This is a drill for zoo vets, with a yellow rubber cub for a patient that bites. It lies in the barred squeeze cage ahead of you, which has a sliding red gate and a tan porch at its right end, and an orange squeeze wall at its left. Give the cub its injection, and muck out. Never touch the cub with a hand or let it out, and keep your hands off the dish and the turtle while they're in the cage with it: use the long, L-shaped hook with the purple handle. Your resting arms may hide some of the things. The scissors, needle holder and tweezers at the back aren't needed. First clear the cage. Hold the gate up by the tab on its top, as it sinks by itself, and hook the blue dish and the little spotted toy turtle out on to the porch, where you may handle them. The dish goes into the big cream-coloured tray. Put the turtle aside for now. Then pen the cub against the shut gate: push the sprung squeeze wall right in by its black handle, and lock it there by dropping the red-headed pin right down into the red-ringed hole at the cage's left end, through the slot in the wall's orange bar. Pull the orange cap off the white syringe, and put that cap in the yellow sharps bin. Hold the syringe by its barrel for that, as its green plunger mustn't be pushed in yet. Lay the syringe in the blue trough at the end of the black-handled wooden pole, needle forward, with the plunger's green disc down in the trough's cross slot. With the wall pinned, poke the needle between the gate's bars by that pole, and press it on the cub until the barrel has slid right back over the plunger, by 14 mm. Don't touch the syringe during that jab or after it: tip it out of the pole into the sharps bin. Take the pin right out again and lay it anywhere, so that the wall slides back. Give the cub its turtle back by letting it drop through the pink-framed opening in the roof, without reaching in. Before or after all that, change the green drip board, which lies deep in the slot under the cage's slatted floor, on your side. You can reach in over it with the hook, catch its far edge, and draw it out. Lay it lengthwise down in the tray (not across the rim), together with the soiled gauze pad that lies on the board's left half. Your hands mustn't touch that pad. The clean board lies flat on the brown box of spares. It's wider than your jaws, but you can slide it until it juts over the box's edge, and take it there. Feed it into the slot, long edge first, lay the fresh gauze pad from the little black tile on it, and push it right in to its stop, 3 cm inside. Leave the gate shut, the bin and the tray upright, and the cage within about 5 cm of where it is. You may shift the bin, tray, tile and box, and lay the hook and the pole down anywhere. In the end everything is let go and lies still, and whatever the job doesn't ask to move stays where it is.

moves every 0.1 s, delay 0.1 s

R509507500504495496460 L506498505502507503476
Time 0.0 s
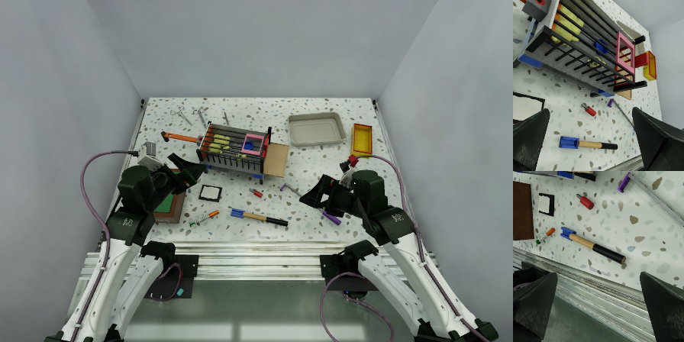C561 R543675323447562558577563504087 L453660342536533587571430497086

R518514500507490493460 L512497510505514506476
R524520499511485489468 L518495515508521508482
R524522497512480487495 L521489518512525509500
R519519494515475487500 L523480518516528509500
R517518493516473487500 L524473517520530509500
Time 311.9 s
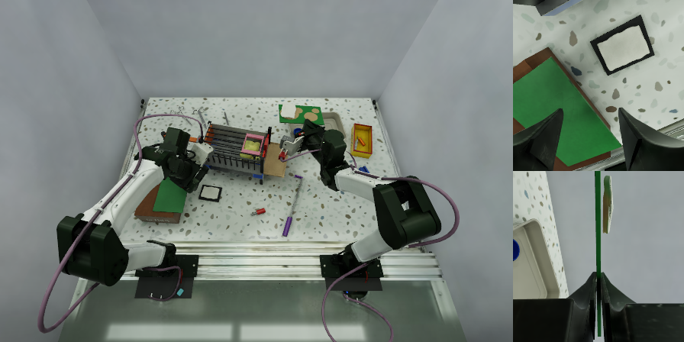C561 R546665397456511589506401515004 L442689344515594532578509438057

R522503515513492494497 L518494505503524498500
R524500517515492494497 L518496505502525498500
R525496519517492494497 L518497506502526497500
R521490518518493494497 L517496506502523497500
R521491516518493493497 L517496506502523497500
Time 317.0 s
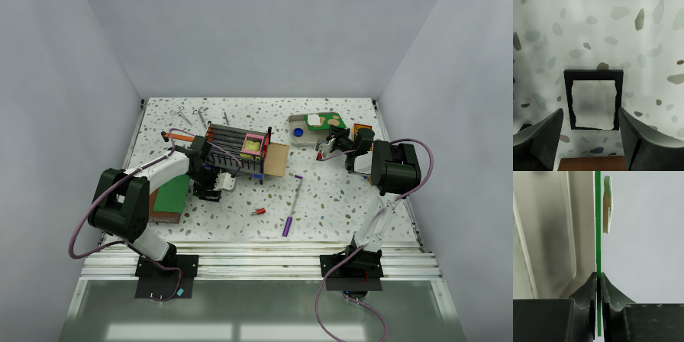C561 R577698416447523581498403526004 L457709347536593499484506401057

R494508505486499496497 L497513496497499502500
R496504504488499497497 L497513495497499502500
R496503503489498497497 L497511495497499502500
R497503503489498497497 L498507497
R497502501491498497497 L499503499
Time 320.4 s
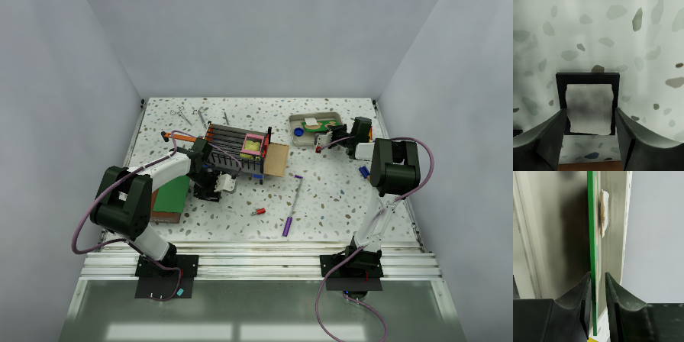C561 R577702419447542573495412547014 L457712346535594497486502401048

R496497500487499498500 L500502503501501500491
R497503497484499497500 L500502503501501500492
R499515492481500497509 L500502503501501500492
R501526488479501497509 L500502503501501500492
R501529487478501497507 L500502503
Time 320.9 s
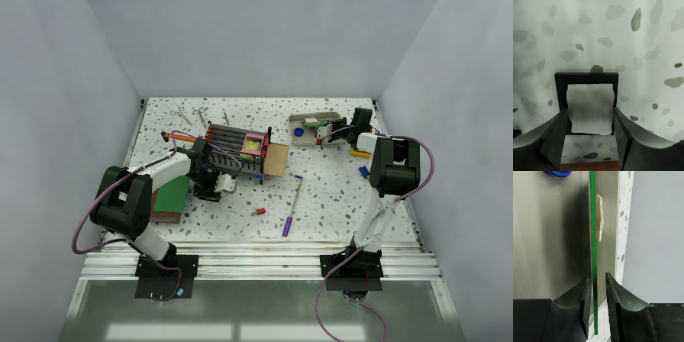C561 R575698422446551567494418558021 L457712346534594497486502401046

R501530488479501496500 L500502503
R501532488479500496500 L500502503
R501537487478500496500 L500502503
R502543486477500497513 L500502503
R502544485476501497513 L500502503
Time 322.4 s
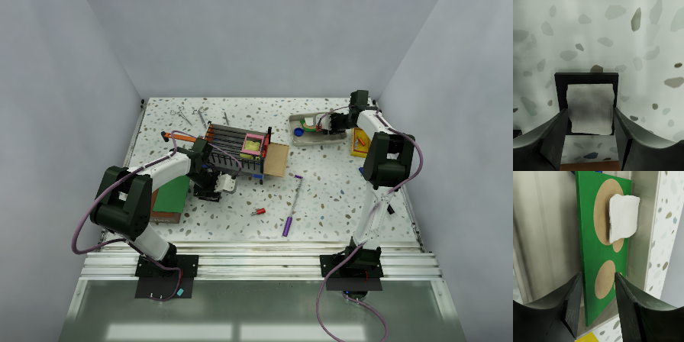C561 R575703419449574544492445583034 L457712346534594497486502401046

R508496474493501499500 L500502503
R509488475495501499500 L500502503
R510490477495501499500 L500502503
R509495479494501499500 L500502503
R507503480493500499500 L500502503
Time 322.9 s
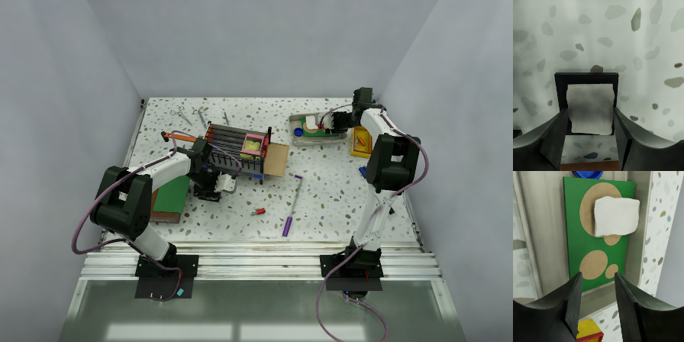C561 R576694417449573545492444582034 L457712346534594497486502401046

R505507482492500499500 L500502503
R505505484493500499500 L500502503
R505500486495500499500 L500502503
R505496489496500499500 L500502503
R505492491497500498500 L500502503
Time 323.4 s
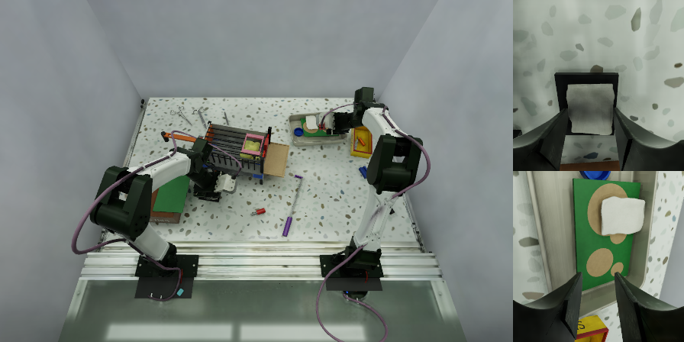C561 R576695414449575542492447585034 L457712346534594497486502401046

R505492492 L500502503
R505495492 L500502503
R505499491497500499500 L500502503
R505502491497500499500 L500502503
R505503492497500499500 L500502503
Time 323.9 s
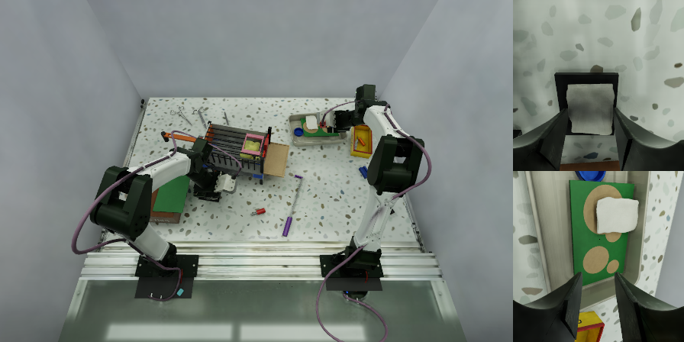C561 R576692414449575542492447584034 L457712346534594497486502401046

R505503492497500498500 L500502503
R505503492497500498500 L500502503
R505503493497500499500 L500502503
R505502494 L500502503
R505503496 L500502503
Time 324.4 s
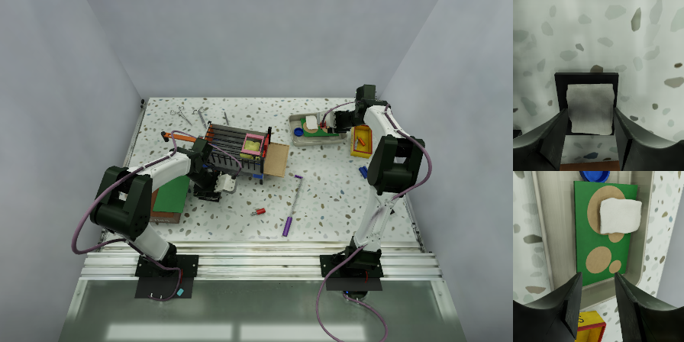C561 R576692412449576541491448585034 L457712346534594497486502401046

R503502498 L500502503
R501501500 L500502503
L500502503
L500502503
L500502503
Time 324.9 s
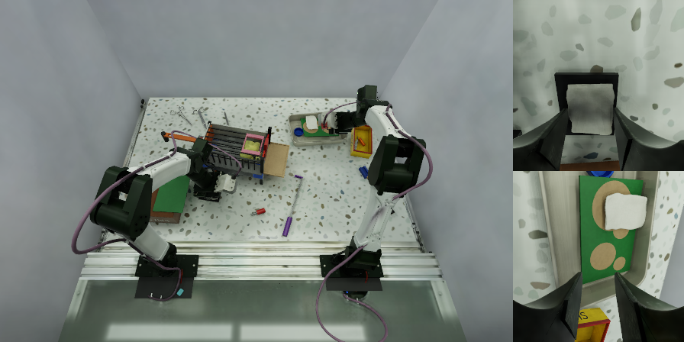C561 R577693412449576540491449586034 L457712346534594497486502401046

R489494492501498502500 L500492503
R478487484503496504500 L500481503
R467482476503493506500 L500471503
R470485479503494506500 L500470504
R462485481504492508500 L501464507504496498490
R460489479504491509500 L500460509505491496490
R457491473503490510500 L499456509506486496490
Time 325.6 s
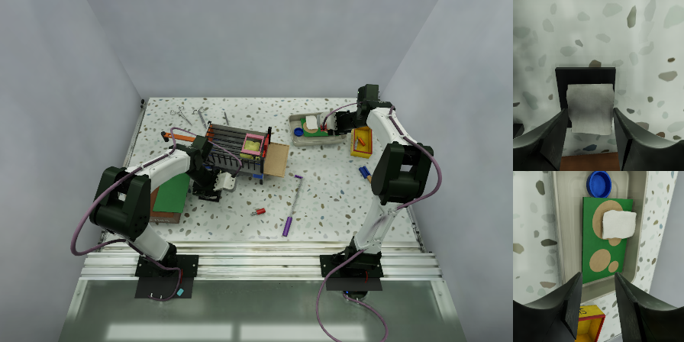C561 R570684404446573541488445582034 L456708345533594496487500401046

R465492481502492509500 L500461510505488496490
R463487483504492510500 L500464510505486495490
R462486483504492511500 L499467509504485495490
R457488476504491512500 L498465509504482494490
R463491481502492510500 L499467509505485495490
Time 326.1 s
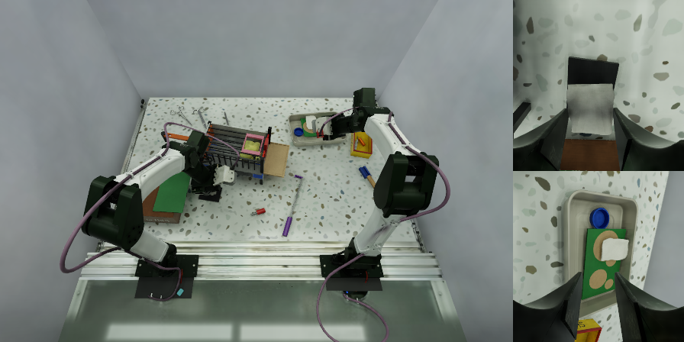C561 R561678397439568540485440578034 L456701346535593503500503400045

R463487483504492511500 L499465511506485494490
R462486484504492511500 L499465511506484494490
R458487479504491512500 L498462512506482494490
R464490483502492510500 L499465512506485495490
R463487483503491510500 L499464513507485495490
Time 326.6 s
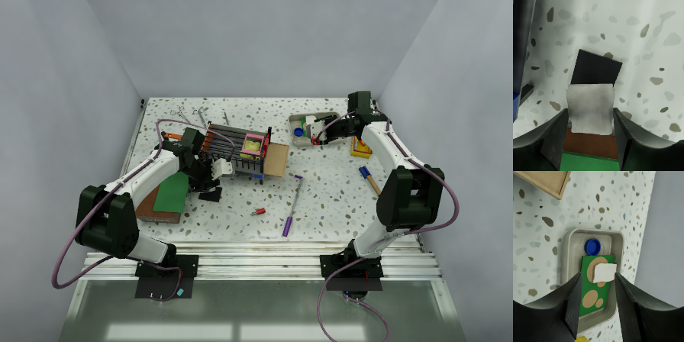C561 R548669389429559539483432571034 L456695347538592512520504402045

R463487483503491510500 L498465512506484494490
R459487478503490511500 L496463512506481494490
R465492481502491510500 L497465512507485495490
R465489481503491510500 L497464513507484495490
R465489481503491510500 L496464512507484495490
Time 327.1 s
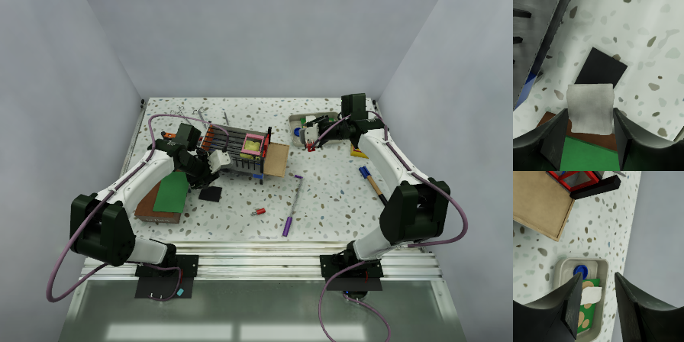C561 R539661383422551537482425564034 L455690348538591519536505407045

R459489477503490510500 L496462513507481494490
R465492481502491509500 L496465512508485495490
R466490481502491509500 L496463512508484495490
R466491480502491509500 L495463512508484495490
R460492475502489509500 L494460514508481494490
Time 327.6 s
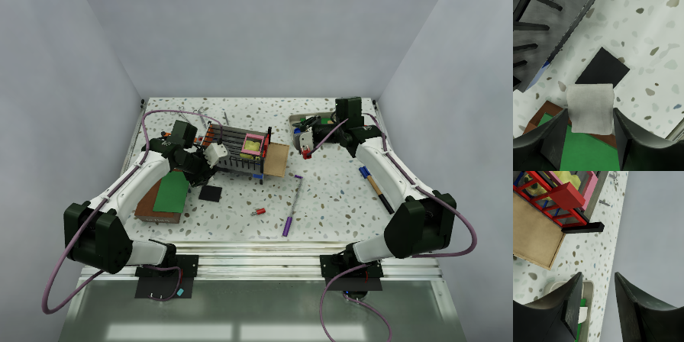C561 R529654376416543534482419556034 L454685349536589527551505414045

R466496479501490508500 L495464513508485495490
R466495479502490508500 L495463512508484495490
R466497479502491508500 L494464511508484495490
R460498473503489508500 L494461511509482494490
R467499478501491507500 L494463511509485495490
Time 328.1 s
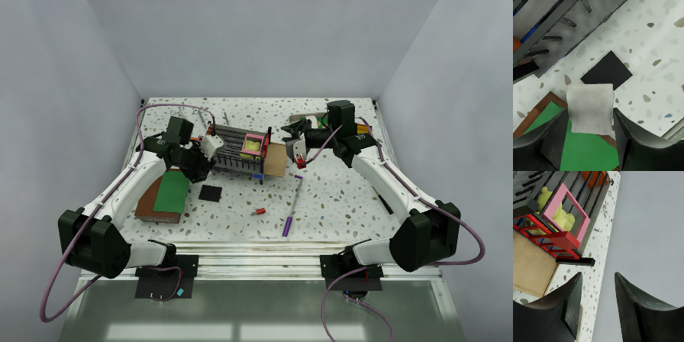C561 R518650368411536527481415550034 L453681351533588534564505423045

R467499479502491507500 L494462511509484494490
R466501480502492507500 L493462512509483494490
R460505474503490507500 L492460512509481494490
R467506479502492506500 L494463511509485495490
R468508484503493506500 L494462510509485495490
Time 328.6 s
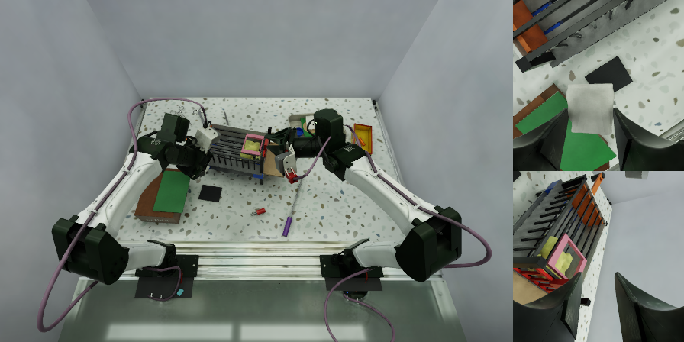C561 R506647357406528517481411542034 L451675352530586542577505436045

R467511487504495506500 L494462510508484495490
R459515483504493506500 L493460509508482494490
R466515487502494504500 L494462509509485495490
R466519493502495504500 L494463508509484495490
R465526497502496504500 L493463508509483495490
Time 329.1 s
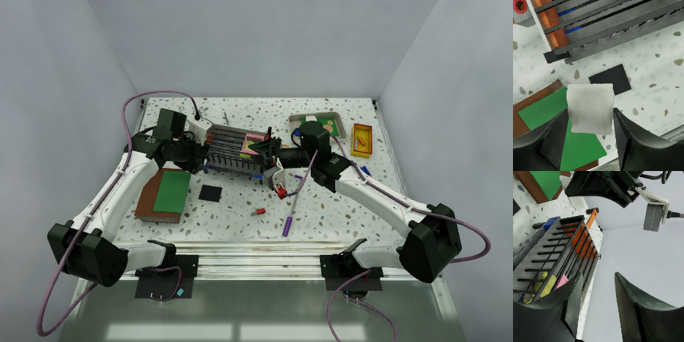C561 R494646349403521509483407533034 L450670354525584548586504450045

R457535494503494503500 L492460509509481495490
R465533494501495502500 L493462508509485496490
R466531496502496503500 L493462508509485496490
R466529499504496504500 L493462507509484495490
R458535496505494505500 L493460507510482495490
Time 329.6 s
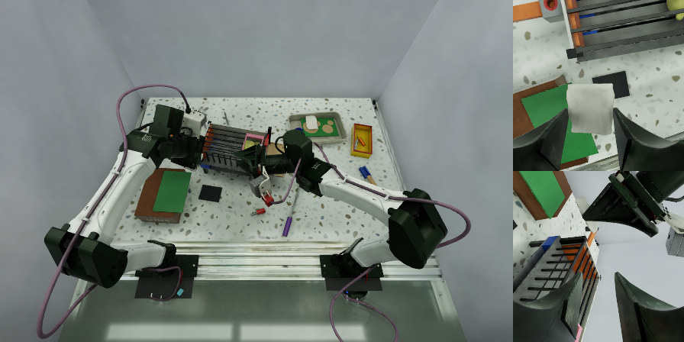C561 R483652347402517503484405527034 L448666355518582554594502466045

R466534496503495503500 L494463506510486495490
R468534496504495503500 L496468504509490497490
R469531496506495505500 L497473503508494497490
R462535494508493506500 L498474503508497498490
R469533494506494504500 L499474503508498498490
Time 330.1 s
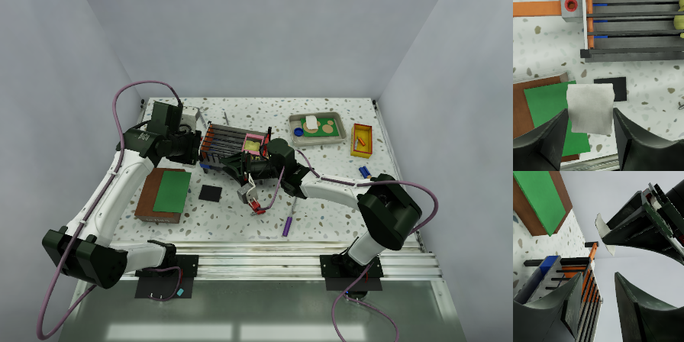C561 R471661345401513496486403521034 L447663356512581557598501478045

R471532493507494505500 L499474504508499498490
R471524493509494507500 L499476503508499498490
R465527491511492509500 L499483502505499499490
R471525491508493506500 L499494501
R472526489508492507500
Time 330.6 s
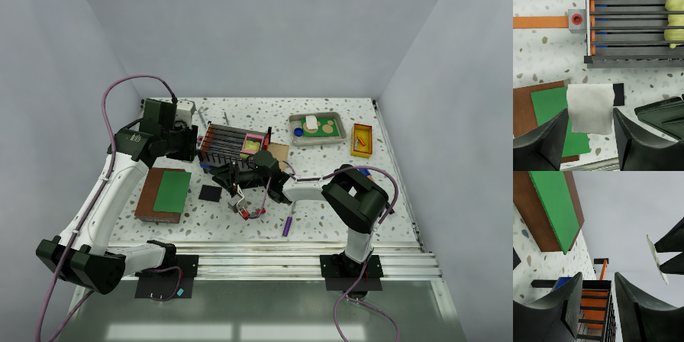C561 R461675343401512490487402515034 L447655357513576563598500480045

R474523487509492509500 L500505501
R470528485511490510500 L500506501
R476529485508492507500 L500505501
R478527487507492506500 L501505500
R480519491507494507500 L500503500
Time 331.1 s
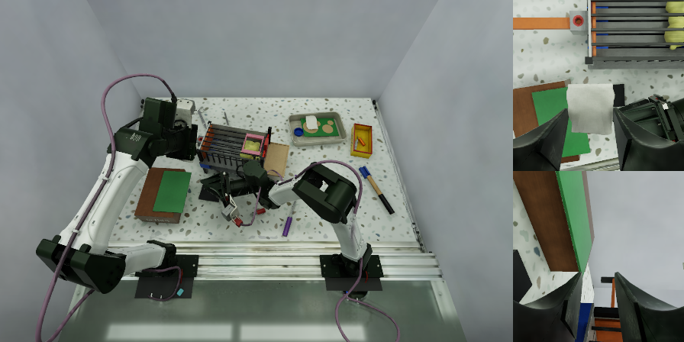C561 R453687339402509483490401507034 L447656357512577563598500480045

R478516494507494507500
R481522493505494505500
R487521491503495503500
R489518494502496503500
R491515496502497502500
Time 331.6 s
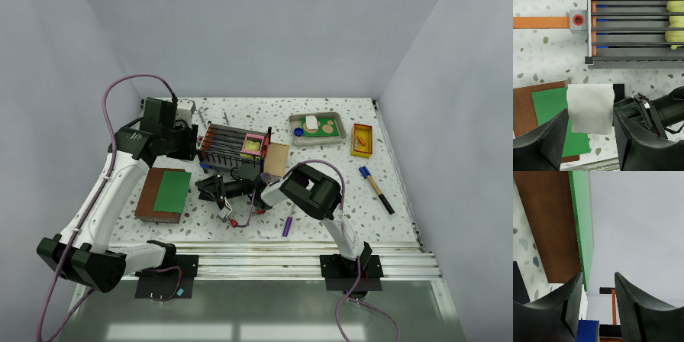C561 R448690340402505480495400502034 L447656357512577563598500480045

R490515499501498502500
R490517499
R491519499
R492521500
R493520499
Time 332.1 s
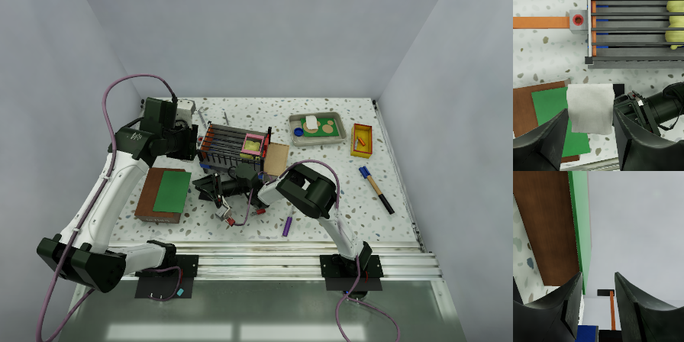C561 R445690342402503479497400500034 L447656357512577563598500480045

R494519498
R496519496
R497519496
R498519495
R498519495
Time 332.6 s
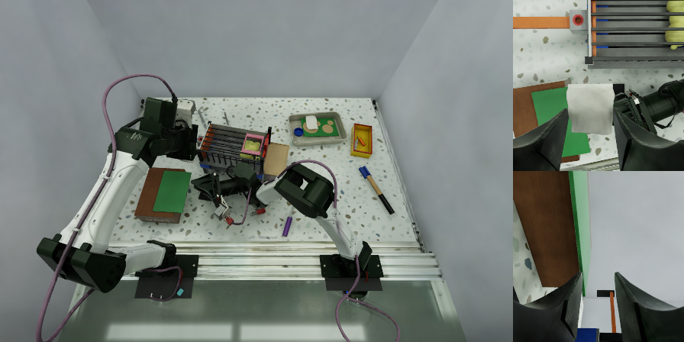C561 R444690343402502479498400500034 L447656357512577563598500480045

R498519495
R498517495
R499509496
R498499496
R498492497
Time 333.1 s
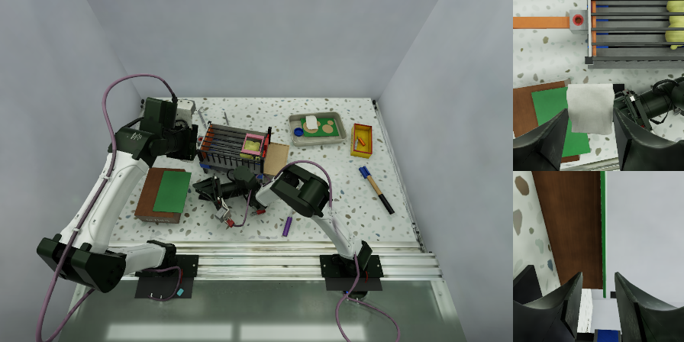C561 R444697342403504478495400501034 L447656357512577563598500480045

R499494499
R500496500
R500497501
R500498501
R500498501
R500498501
R500498501
R500498501
hold
R500498501
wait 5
R492501500
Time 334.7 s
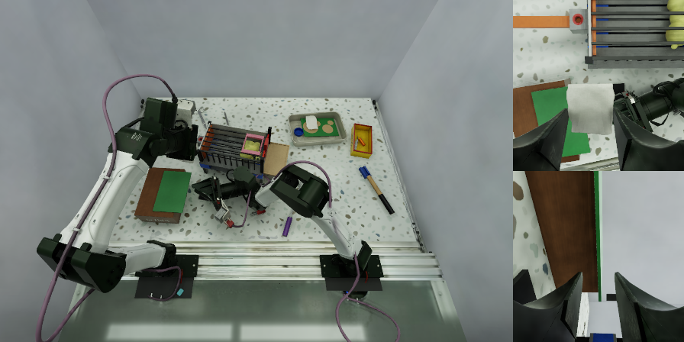C561 R443696341403503477497400501034 L447656357512577563598501480045

R486502500500502499500
R484503499
R484510496
R487517496498501497500
R489519499497502497500
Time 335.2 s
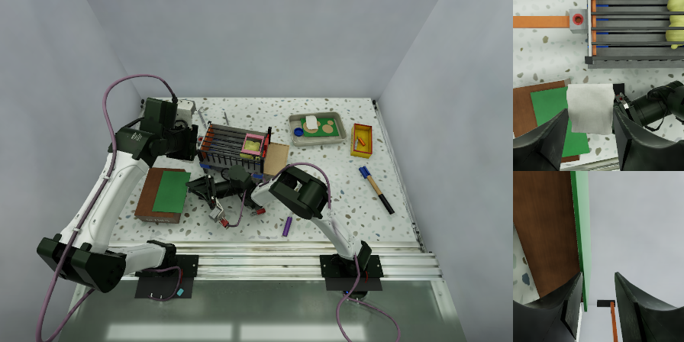C561 R438691340403501477499400499034 L447656357512577563598501480045

R491522500497502496500
R493525499497501496500
R493526498498500496500
R492524497498499496500
R493523497498499496500
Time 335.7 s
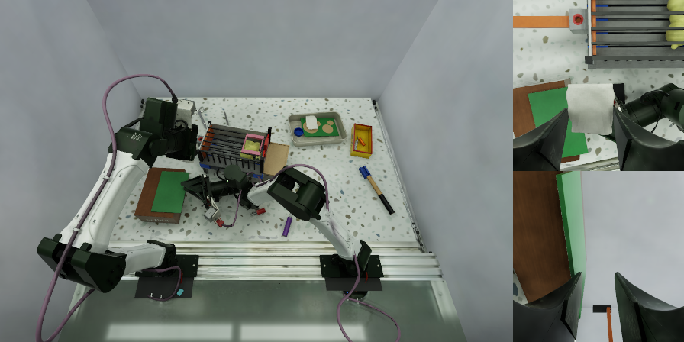C561 R435689341403500477501400498034 L447656357512577563598501480045

R495523497498500496500
R498524497498500496500
R499526497498500496500
R500526498498500496500
R500526498498500496500
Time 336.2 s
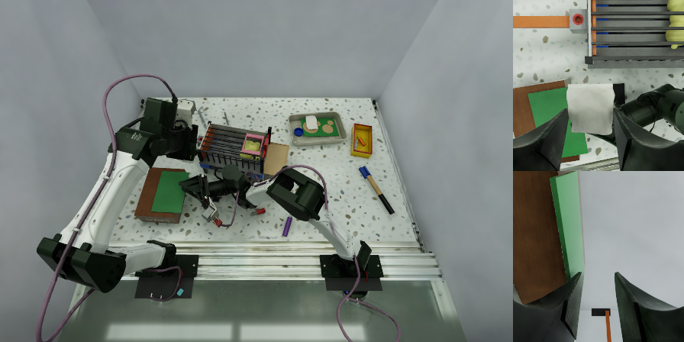C561 R434689340403500477500400499034 L447656357512577563598501480045

R500523498499500497500
R500518498499500497500
R500517498498500496500
R500516498498500496500
R500515498497500496500
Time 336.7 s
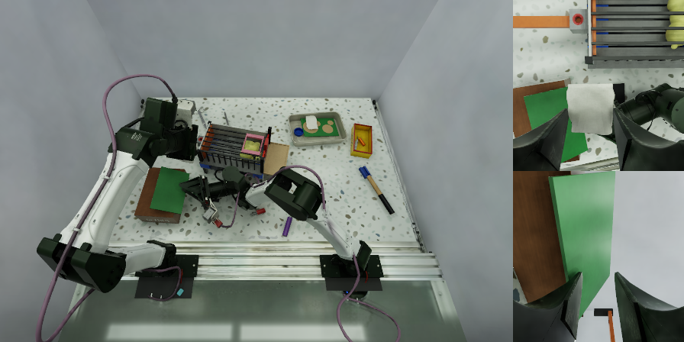C561 R434691340403499477502400497034 L447656357512577563598501480045

R500514498497500496500
R500508499498500497500
R501489501
R501477504504501506500
R501477504504501506500
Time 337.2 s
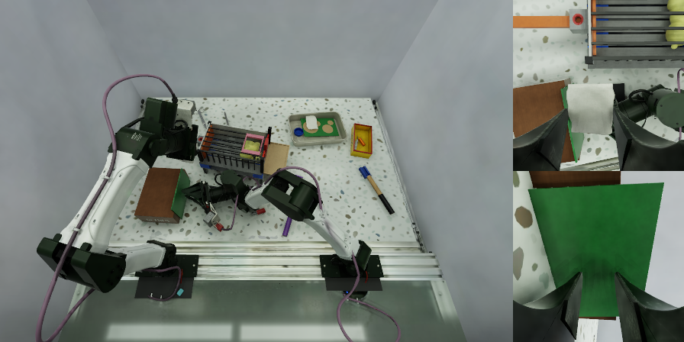C561 R434701339403507476492400503034 L447656357512577563598501480045

R501477503504501506500
R501478503503501505500
R501478503503501505500
R501482502503500504500
R501488502502500503500
R501497500
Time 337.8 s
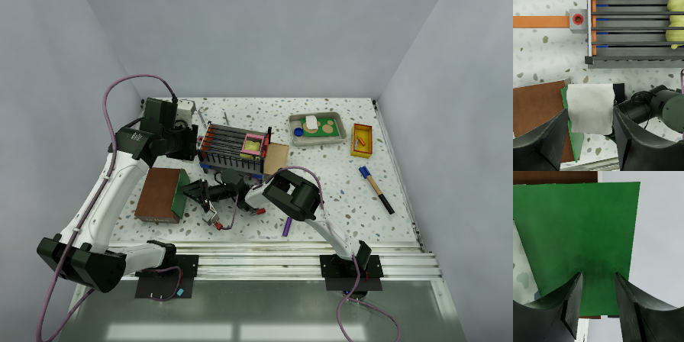C561 R433696339403503477497400500034 L447656357512577563598501480045

R501504499
R501507499
R500506499
R500505499
R500505499
R504504500 L489510497497499500490
R507503501 L477519495494497501490
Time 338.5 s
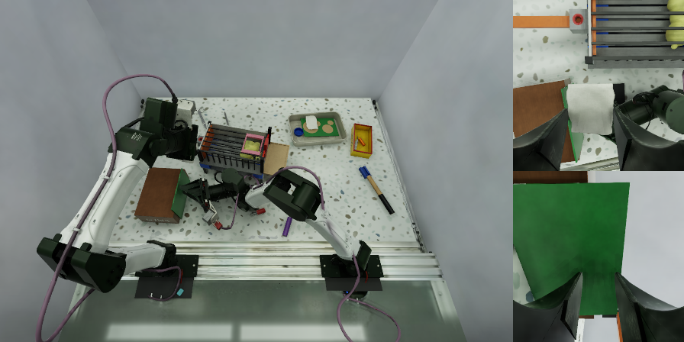C561 R433694339403502477499400499034 L446656357512577562598501480045

R510501501 L468527492491496502490
R507497501 L474518494494498501490
R508489502 L477517493494500501490
R510484501 L477519492494501501490
R512483500 L470526490491499501490
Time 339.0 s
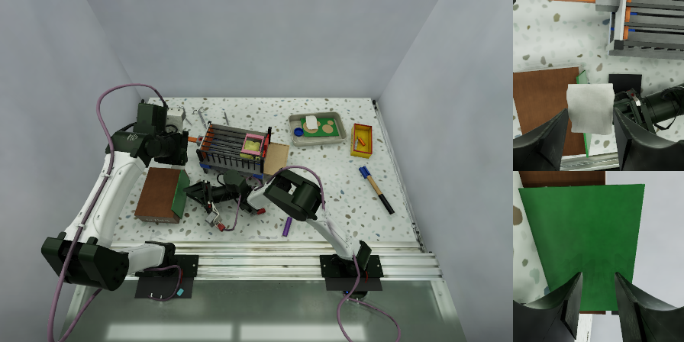C561 R436698338403505477495400501034 L436665355507583555599501487045

R509484500 L477520492493500501490
R510483499 L477519493493501501490
R512483497 L477522493492501501490
R515482495 L470530491490500501490
R511482497 L476524493492500501490
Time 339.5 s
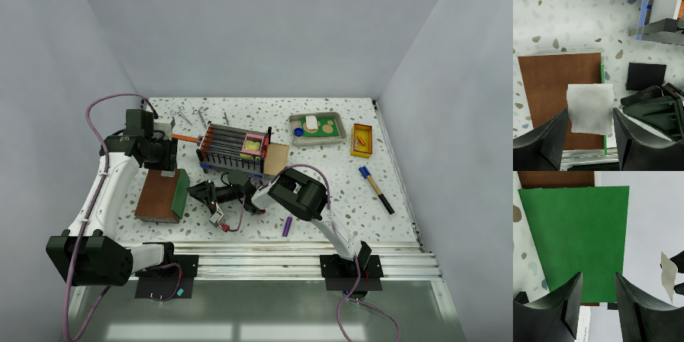C561 R440695337403505477495400501034 L425673352502588548600502492045

R515478499 L478524494492500501490
R520478499501500502500 L477523496493501501490
R526478498 L471528495492499500490
R533474501500502502506 L476532496494500500490
R536471504501503503506 L487530499497502500490
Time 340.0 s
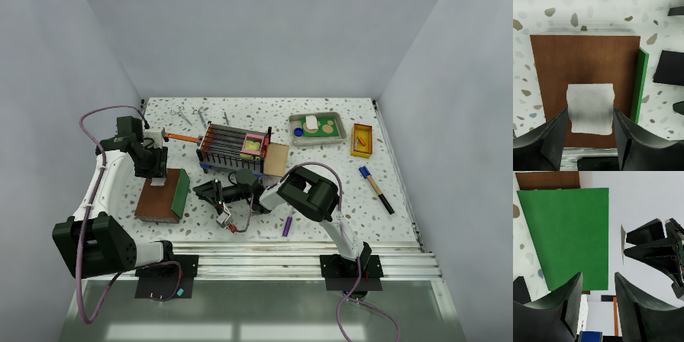C561 R447690336403505478495400501034 L414683348498593536600503498045

R540473506500504502505 L498528503500504500490
R541474508499505502500 L500521506502504500490
R542475507499505502500 L500517508502503499490
R541477505499505502500 L500514508503502499490
R541479505498504502500 L501509508503502499490
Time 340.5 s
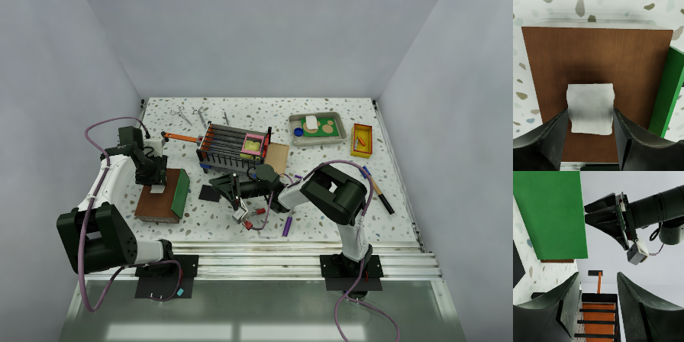C561 R465679338401503486497400501039 L412693347498594533600503497045

R541480505498505502500 L502506506502502499490
R541481505498505502500 L502502505502502499490
R542481505498505502500 L502501505
R541481505497505502500 L502501504
R541483505497505502500 L503501503
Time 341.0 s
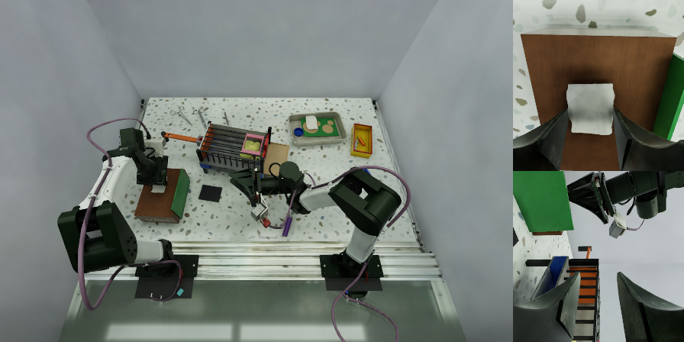C561 R480671340400501494499400502039 L412694348498594535600503497045

R541485505496505502500 L502501502
R541488504496505501500 L502501501
R541489504495505501500
R541489504495505501500
R541492505494505500500
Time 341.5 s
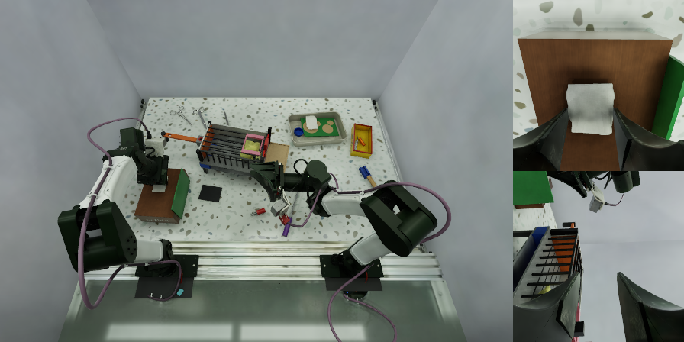C561 R499660343400494505506400499039 L412695348499594535600502496045

R540495506492505499500
R539497507491506499500
R539497508490506499500
R536500508490505499500
R525505507490503498500
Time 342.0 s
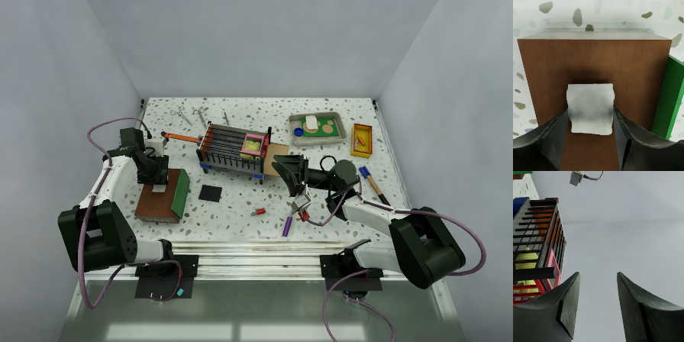C561 R514652345401491514509400497039 L412695348500594535600502496045

R520508506489502498500
R516510505489502498500
R517509506489502498500
R515508506490502498500
R512510506490502498500
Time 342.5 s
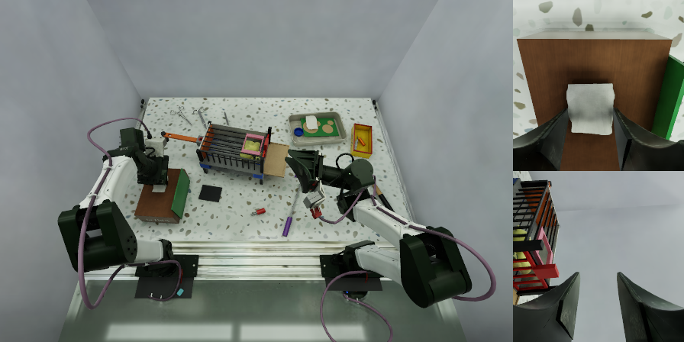C561 R524648346402491520509400498039 L412695348500594535600502496045

R509511506490501499500
R508510507491501499500
R508509507491501499500
R508508507492502499500
R508506506492502499500
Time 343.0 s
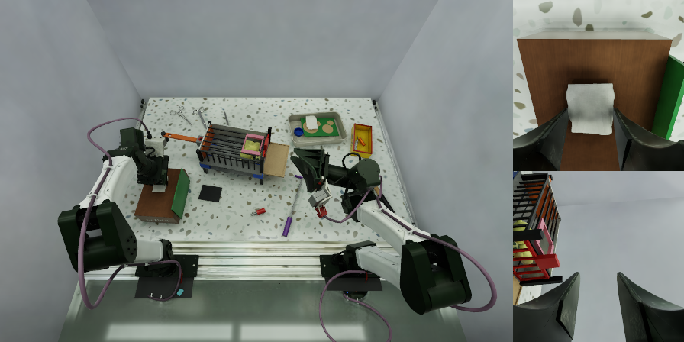C561 R527647347403492522509400500039 L412695348500594535600502496045

R505507506493501500500
R503509507492500500500
R501510507492500500500
R500509507493500499500
R500509507494500499500
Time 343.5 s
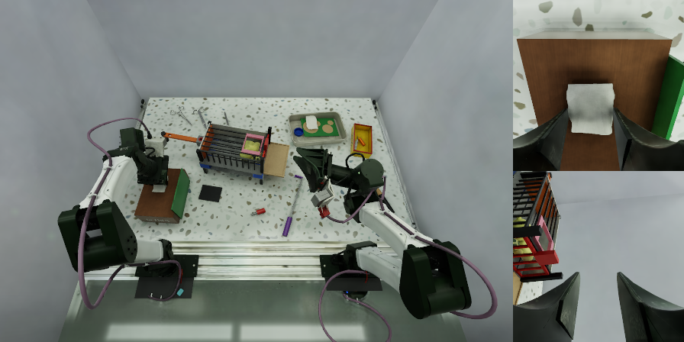C561 R529647347403492523509400501039 L412695348500594535600502496045

R500509507494500499500
R500508507495500499500
R501506506496500500500
R500501504
R500497502
